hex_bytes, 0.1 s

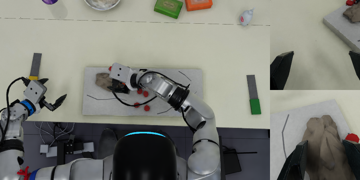R -80 882 214, -78 61 17, 24 4 97, 50. L -268 853 178, 52 56 64, 77 0 -64, 80. Camera 921, 0 98 20, 100 0 0

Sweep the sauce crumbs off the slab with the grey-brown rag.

86581B7B57F97FB7FDE03800800800800800800000
